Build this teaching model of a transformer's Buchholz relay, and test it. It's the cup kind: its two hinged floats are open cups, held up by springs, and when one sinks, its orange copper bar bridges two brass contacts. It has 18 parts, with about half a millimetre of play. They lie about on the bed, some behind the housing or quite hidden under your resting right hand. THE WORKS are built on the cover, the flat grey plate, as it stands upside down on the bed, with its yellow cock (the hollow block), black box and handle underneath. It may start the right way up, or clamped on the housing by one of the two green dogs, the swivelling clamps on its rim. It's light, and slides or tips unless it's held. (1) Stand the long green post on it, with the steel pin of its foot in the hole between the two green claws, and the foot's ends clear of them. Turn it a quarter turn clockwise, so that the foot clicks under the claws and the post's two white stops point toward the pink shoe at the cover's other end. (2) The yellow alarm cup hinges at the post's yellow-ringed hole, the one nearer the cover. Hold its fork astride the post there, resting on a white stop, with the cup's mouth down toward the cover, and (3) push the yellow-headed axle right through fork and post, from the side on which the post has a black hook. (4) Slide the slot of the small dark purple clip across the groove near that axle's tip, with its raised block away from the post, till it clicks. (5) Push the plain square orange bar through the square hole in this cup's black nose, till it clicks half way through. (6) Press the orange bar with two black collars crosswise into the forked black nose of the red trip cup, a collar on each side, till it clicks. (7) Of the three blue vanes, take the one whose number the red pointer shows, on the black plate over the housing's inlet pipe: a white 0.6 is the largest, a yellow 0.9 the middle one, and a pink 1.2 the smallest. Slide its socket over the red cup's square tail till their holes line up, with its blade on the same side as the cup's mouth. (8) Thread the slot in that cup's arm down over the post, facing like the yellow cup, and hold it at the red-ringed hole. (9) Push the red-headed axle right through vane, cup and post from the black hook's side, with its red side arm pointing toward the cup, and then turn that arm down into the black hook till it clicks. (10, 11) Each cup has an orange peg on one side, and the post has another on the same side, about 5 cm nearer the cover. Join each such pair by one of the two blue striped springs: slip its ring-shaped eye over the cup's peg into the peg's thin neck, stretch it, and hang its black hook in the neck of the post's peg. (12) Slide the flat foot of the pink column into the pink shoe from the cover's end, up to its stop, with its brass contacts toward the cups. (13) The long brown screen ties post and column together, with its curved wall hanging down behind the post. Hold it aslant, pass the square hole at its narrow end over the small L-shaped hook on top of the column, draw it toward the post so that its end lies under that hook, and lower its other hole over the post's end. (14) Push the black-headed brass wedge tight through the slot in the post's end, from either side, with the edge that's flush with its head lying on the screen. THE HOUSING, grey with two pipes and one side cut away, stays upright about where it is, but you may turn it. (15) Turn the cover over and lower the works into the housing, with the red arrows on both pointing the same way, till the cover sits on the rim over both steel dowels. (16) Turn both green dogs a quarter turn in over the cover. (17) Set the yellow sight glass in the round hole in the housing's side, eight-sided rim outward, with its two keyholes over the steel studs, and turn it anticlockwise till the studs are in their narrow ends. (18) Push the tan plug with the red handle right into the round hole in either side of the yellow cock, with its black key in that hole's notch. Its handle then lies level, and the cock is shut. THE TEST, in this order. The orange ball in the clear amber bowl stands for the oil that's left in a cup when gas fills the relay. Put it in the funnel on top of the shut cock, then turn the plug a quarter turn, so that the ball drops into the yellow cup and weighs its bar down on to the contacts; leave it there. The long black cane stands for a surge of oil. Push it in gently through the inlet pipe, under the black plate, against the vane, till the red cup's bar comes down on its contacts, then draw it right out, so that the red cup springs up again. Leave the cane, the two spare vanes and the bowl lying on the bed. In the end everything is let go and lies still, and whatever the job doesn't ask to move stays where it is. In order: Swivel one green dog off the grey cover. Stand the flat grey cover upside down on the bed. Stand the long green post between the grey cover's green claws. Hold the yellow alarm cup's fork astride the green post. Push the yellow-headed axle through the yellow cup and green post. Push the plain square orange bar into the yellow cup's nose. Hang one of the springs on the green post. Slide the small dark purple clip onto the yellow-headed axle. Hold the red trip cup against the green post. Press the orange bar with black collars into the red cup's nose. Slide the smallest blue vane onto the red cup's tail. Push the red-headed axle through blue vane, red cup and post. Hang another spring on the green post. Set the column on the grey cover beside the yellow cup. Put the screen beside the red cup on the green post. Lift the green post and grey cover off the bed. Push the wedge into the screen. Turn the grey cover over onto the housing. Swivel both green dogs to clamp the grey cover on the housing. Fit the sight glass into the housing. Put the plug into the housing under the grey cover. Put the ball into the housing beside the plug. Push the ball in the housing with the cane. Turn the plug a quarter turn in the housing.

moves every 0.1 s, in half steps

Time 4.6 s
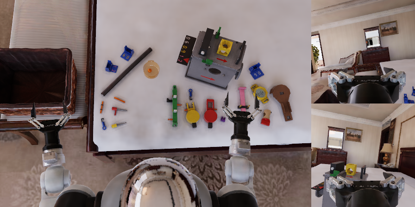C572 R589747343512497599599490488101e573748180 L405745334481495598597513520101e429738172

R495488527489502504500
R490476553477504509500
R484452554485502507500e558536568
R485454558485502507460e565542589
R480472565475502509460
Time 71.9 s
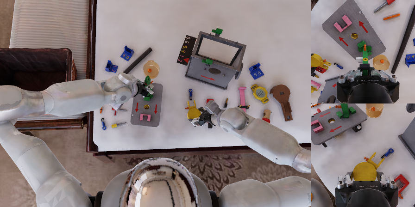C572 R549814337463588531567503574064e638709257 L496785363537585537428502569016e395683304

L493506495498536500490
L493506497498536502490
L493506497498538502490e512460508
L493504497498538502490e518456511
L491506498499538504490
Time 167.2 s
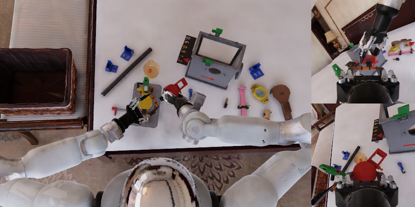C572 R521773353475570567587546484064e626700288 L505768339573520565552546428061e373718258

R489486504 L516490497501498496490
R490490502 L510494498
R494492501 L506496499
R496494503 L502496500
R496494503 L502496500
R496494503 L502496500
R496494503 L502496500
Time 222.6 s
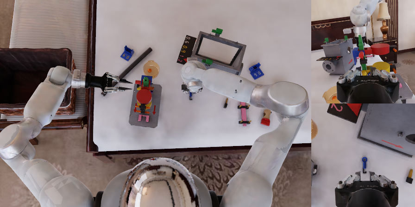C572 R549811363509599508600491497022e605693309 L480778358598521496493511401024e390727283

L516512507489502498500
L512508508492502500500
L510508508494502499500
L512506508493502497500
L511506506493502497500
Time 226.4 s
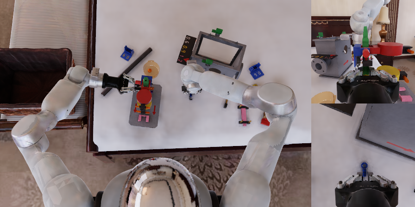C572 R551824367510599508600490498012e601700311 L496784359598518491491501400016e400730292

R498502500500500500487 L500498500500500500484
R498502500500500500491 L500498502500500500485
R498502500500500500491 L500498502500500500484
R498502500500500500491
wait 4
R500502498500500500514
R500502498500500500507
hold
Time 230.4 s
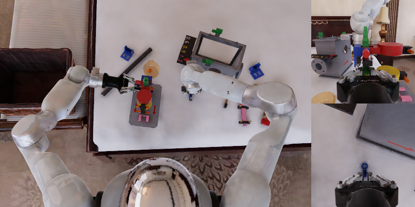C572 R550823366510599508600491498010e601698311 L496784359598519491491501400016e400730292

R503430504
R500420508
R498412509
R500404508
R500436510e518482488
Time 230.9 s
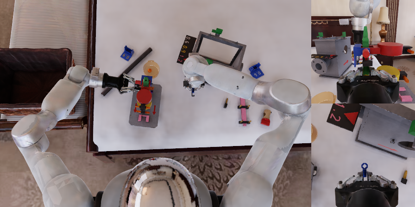C572 R550805366510599508600490498010e605689309 L496784359598519491491501400016e400730292

R500470510e511500492
R500496500
hold
R501496504
R501494504
R503496504
R502496502
R502496502
R501496504
R501496504
R501496504
R501496504
R492496510503500504491e500502500
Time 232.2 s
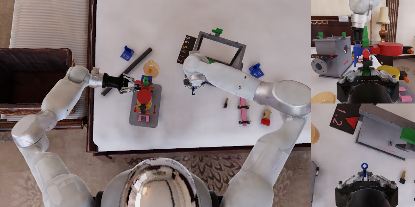C572 R550803367509599508600491498010e607690308 L496784359598519491491501400016e400730292

R462492526507500513491e502510498
R425486545515500526491e505524495
R395472568524500538491e510536490
R374450582530500549491e513544483
R366422596536500556491e515550481
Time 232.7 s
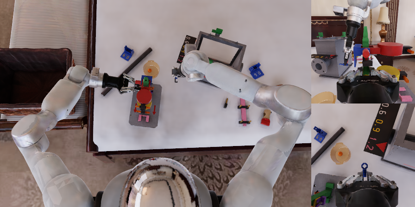C572 R526794383479594528598522501010e608697306 L496784359598519491491501400016e400730292

R370392605540498559491e516556477
R389364610544498559491e515558473
R417340608548500558491e517558470
R448324600550500555491e516556466
R477322582549500550491e516552466
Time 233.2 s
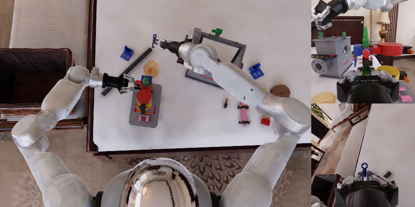C572 R503755409439553559575562523010e612710299 L496784359598519491491501400016e400730292

R503328565547500542491e514546467
R521346547543500532491e512540469
R531372531536500526491e511532473
R528406519528500517491e508522480
R522446510516500509491e506514487
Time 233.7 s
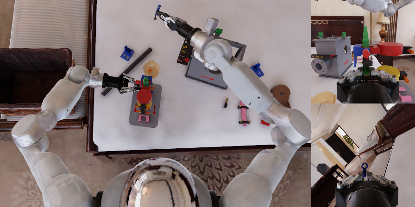C572 R507723417430517569560566545010e615718293 L496784359598519491491501400016e400730292

R511478504507500505491e503506493
R507494503
R505500503
R502500502
hold
R502498502e500502498
R500490500507500503491e497510496
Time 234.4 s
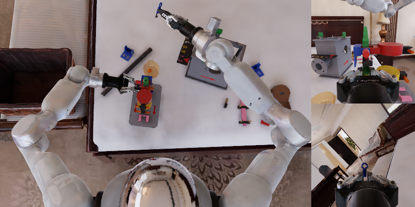C572 R508721418429514569559566547010e614720292 L496784359598519491491501400016e400730292

R500478498516498507491e494522491
R496470493523496512491e491536485
R502466489527494513491e488548478
R508468480533494514491e484556473
R516472468537494513491e485562464
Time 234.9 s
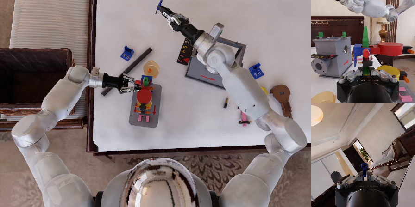C572 R509712413425489566550556566010e612730287 L496784359598519491491501400016e400730292

R519486453538492509491e483566454
R525500440542492506491e480568449
R528518427543492502491e480568441
R528546413540490496491e479566433
R526566403539490490491e478564429
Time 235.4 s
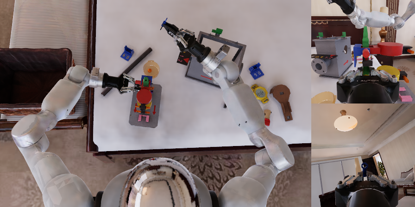C572 R513716393419467548542524588010e607745273 L496784359598519491491501400016e400730292

R525590397535488483491e477558425
R524608393531488480491e479552423
R526620393524488477491e479544423
R522630394519486474491e481538424
R523626400515488475491e483530432
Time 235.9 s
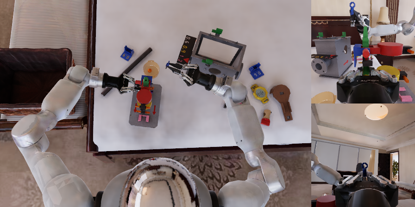C572 R517745365407477528530492595010e603756256 L496784359598519491491501400016e400730292

R523618410509490476491e484524438
R521602422506490478491e488518447
R517574442503492485491e491512463
R512544467502496491491e494506479
R506516487e496504491
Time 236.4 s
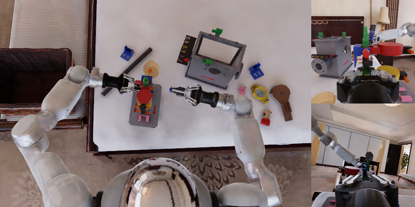C572 R521764350403490520522484596010e600760246 L496784359598519491491501400016e400730292

hold
hold
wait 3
R477516507
R457530510
R451532510
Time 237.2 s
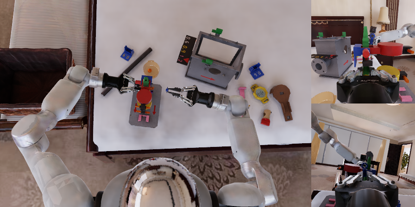C572 R517767350403490520522483596010e597761247 L496784359598519491491501400016e400730292

R473518507e505496515
R479516506e511492516
R481520506
R478520504
R481514506
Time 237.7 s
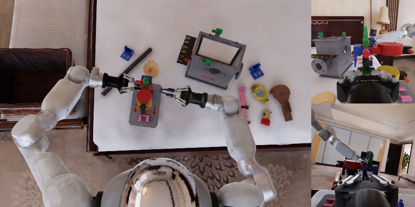C572 R510772352403490520521483596010e596761250 L496784359598519491491501400016e400730292

R485512505
R487510505
R487510505e504496509
R487508505e504496511
R490510502
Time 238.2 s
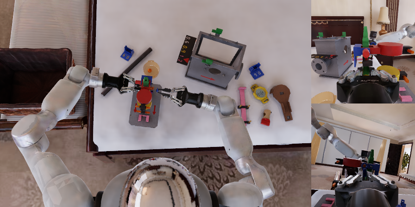C572 R507774352403490520521483596010e595762251 L496784359598519491491501400016e400730292

R495508503
R496504503
hold
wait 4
R495500503
R491498504
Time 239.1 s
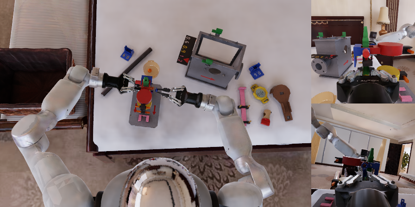C572 R506775353403490520522483596010e595762252 L496784359598519491491501400016e400730292

R486498503
R484498501
R490498500
R496498499
hold
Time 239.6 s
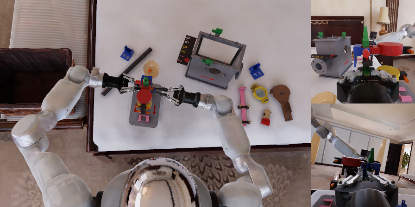C572 R504775353403490520522483596010e594762252 L496784359598519491491501400016e400730292

hold
R496498501500502502491
R492498500
R489498498
R490498500
R490500500
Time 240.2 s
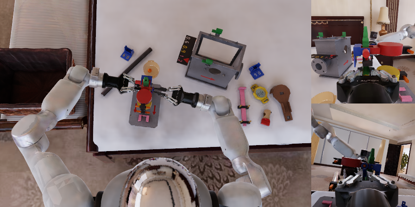C572 R502775353403489521523483596010e593763252 L496784359598519491491501400016e400730292

R490500500
R494502501
R496506501
R498512502
R500514502
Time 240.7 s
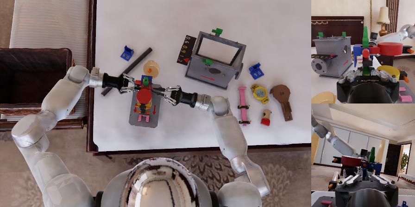C572 R501776354403489521523483596010e592763253 L496784359598519491491501400016e400730292

R500516502
R500518502
R500514502
R500508500
hold
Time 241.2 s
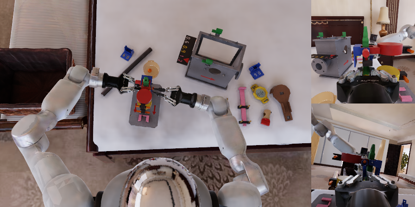C572 R501778354403489521523483596010e591763254 L496784359598519491491501400016e400730292

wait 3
R500506502504500497491
R500508502507500495491
R501504506520500496491
R502500510530500496491
R502500512530500496491
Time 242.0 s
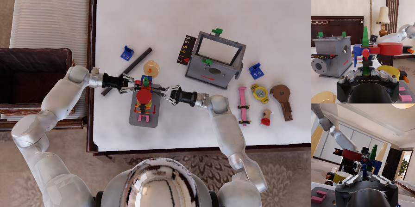C572 R501779355403489519522467592010e590763256 L496784359598519491491501400016e400730292

R502498510527500495491
R502498508522500496491e479506508
R501496504514500499491e478508504
R500492500
R502492498
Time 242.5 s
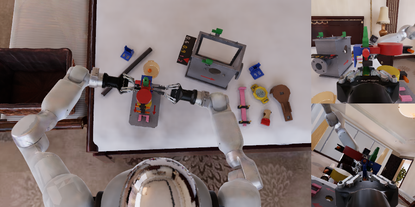C572 R501778356402488518521454586010e587764258 L496784359598519491491501400016e400730292

R500494498
R500496498
hold
hold
hold
R502496498
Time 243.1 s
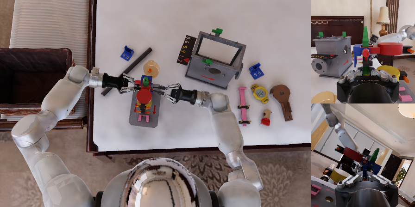C572 R501777356402488518521454586010e587764257 L496784359598519491491501400016e400730292

R502496498
hold
hold
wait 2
R500500500500500500514
R500500500500500500508
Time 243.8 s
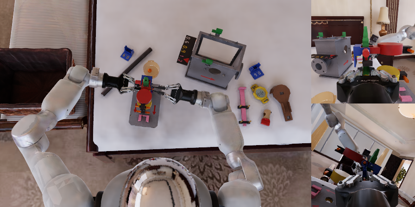C572 R501777356402488518521454586015e587764257 L496783359598518491490501400016e400730292

R500500500500500500506
L496502501
L496502501
L496502501
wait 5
R527502495
R555504491
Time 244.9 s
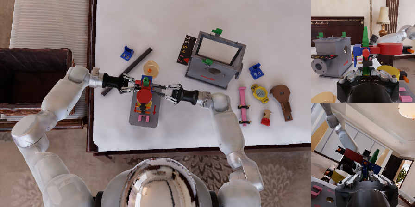C572 R504777355402487517521454586018e589763255 L496783359598518491491501400016e400730292

R570486492498506490500
R566464495495510483500
R560424492495512474517
R555406491494516469517e574466441
R553394490495516466513e574456451
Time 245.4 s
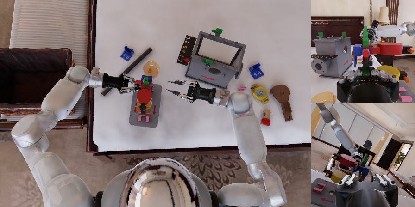C572 R519764354405509528522457588033e605756245 L496783359598518491491501400016e400730292

R551398488494514469500
R553414490495510466500
R553430491497510462500
R554442493497508462500
R551442492499506462500
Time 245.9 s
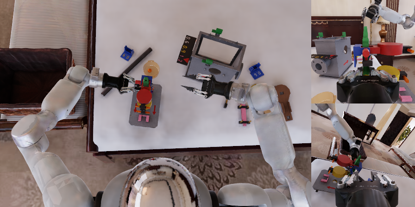C572 R532747352416540535517457589035e622742243 L496784359598518491491501400016e400730292

R554452495499504462500
R556456495499502462500
R557464499498500460500
R556468497498498460500
R555474497499496462500
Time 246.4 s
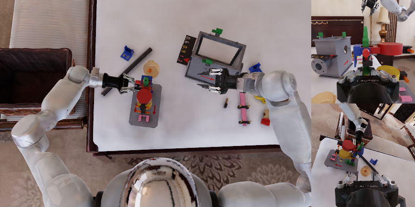C572 R546739350435568534503458590035e633724251 L496784359598518491491501400016e400730292

R556480497499494462500e533412532
R557486499499490462500e529414531
R561492500499488462500
R559498501499486464500
R555502499499484465500e507456525
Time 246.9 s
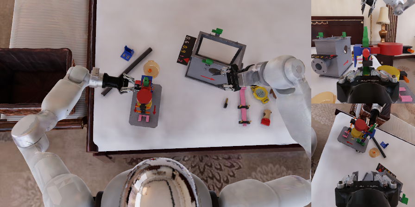C572 R561739349458587526479463590035e637709259 L496784359598518491491501400016e400730292

R553510498500480469500e511442514
R561518498500480467500
R563526498498478468500
R558528497498476470500
R560534496498474472500
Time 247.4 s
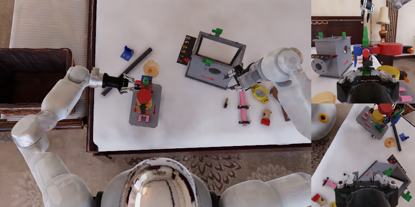C572 R575746348479596519452473583035e640697261 L496784359598518491491501400016e400730292

R558540495497472474500
R558548495497472476500
R558550495498470478500
R534534495498482488500
R531538494496484491500
